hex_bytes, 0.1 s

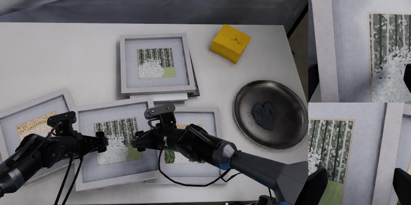R 16 758 240, -42 85 32, 89 32 31, 80. L -162 759 211, 24 92 31, 95 -29 12, 100. Camera 860, 4 91 42, 100 -4 0

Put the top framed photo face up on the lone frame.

83776885E8247EA7DF36F81C7507D281F8017D0000
